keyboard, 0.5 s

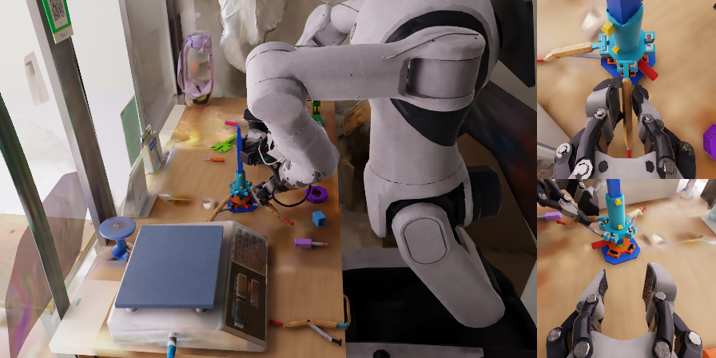R -65 754 1153, -24 26 -93, -97 0 25, 47. L -27 763 998, -55 72 43, 63 2 78, 12. Camera 825, 0 58 82, 100 0 0

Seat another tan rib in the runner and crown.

L> d1 f2 w2 x5
